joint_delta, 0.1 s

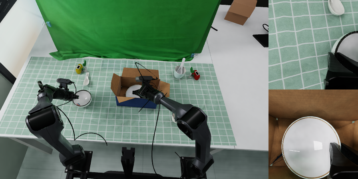R joints 44 117 -86 -26 50 56, 383 -31 70, 43 -4 -90, 2 -100 5, 10. L joints 31 99 -56 -38 43 65, 341 398 54, 39 -22 -89, -17 -97 17, 10. Camera -121 29 938, 52 1 -85, 6 -100 3

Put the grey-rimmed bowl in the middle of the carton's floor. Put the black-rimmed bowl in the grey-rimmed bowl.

R497506504493494505490 L500500500500500500490
